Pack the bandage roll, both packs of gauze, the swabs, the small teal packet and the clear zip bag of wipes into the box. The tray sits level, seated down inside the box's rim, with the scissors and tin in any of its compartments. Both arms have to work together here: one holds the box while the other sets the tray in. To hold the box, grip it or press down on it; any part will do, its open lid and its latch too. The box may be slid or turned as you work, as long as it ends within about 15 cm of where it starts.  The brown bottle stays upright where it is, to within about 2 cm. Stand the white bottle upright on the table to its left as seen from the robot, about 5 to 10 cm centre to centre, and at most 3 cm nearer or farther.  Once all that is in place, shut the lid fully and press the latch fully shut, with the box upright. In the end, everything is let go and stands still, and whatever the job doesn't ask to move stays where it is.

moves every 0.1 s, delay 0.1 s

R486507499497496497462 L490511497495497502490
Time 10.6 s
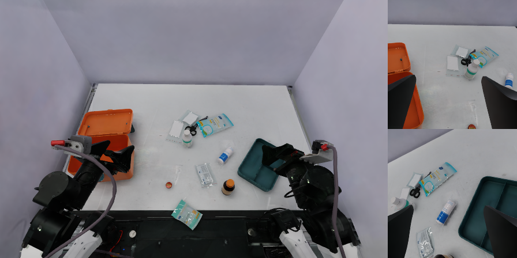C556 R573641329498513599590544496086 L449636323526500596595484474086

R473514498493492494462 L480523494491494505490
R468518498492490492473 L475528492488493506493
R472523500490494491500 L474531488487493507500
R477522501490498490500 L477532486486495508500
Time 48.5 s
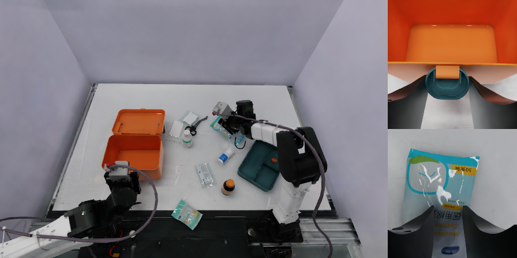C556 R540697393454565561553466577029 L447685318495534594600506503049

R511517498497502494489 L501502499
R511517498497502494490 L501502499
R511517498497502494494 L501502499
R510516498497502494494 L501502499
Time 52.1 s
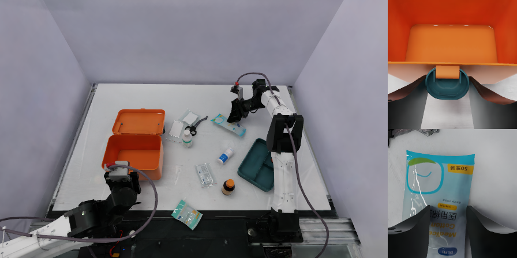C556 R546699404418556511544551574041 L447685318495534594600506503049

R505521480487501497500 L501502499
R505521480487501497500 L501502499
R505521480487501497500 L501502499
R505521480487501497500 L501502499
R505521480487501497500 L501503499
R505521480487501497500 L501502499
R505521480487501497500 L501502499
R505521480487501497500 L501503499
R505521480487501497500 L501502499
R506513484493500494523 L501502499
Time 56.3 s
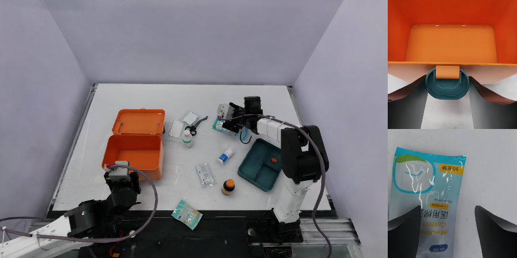C556 R544694396444563554526452583063 L447685318495534594600506503049

R517557480489501487500 L501502499
R517558479488501487500 L501502499
R517559478488501487500 L501502499
R517559478488501487500 L501502499
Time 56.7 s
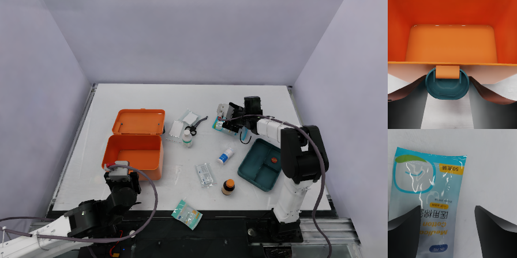C556 R543694396444562555526450583063 L447685318495534594600506503049

R517559477487501487500 L501503499
R517559477487501487500 L501502499
R518559476486502487500 L501503499
R518559476486502487500 L501502499
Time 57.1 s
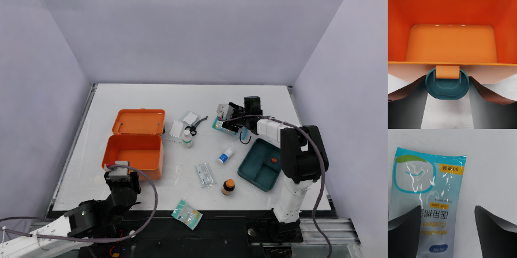C556 R543694397444561556526449582063 L447685318495534594600506503049

R518560475486502487500 L501502499
R518560475486502487500 L501502499
R518560475485502487500 L501502499
R518560474485502487500 L501503499
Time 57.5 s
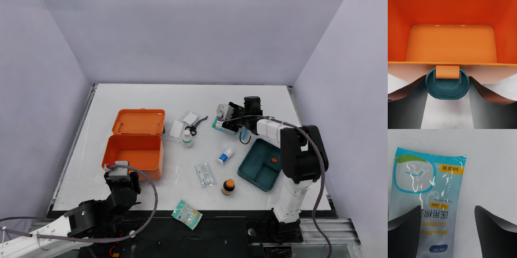C556 R543694397444561556526449582063 L447685318495534594600506503049

R518560474485502487500 L501502499
R518560474485502487500 L501503499
R518562468485509486500 L501503499
R518562468485509486500 L501502499
R518563464484514485500 L501502499
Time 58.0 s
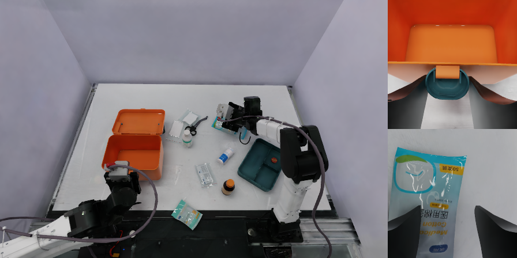C556 R543694397446560559526445579063 L447685318495534594600506503049

R517563465482512487500 L501503499
R518566463480511488500 L501503499
R518567462478508490500 L501502499
R518568461476507490500 L501503499
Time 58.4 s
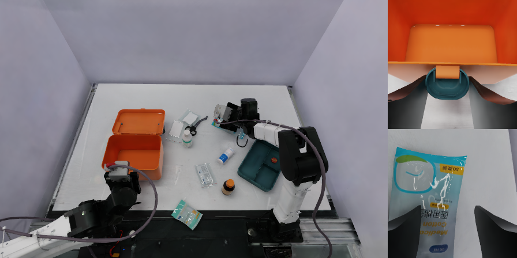C556 R543693398451558565529441575063 L447685318495534594600506503049

R517568460476506491500 L501503499
R517568460476505491500 L501503499
R517568460476505491500 L501502499
R517568460475505491500 L501502499
